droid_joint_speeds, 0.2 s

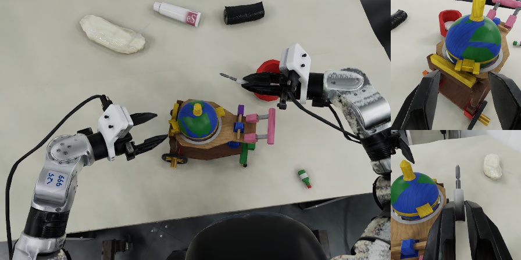R joints -68 -61 40 17 63 20 55, 369 -89 208, 36 89 -28, 93 -37 -1, 10. L joints -39 63 -8 -3 -48 28 -54, 316 96 170, 35 -89 -30, -93 -37 1, 46. Camera 94 49 686, 37 -5 -93, -13 -99 0

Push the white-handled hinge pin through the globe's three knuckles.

[0.00, 0.00, 0.00, 0.00, 0.00, 0.00, 0.00, 1.00, -0.44, -0.09, -0.36, 0.66, 0.30, -0.34, -0.72, 0.42]
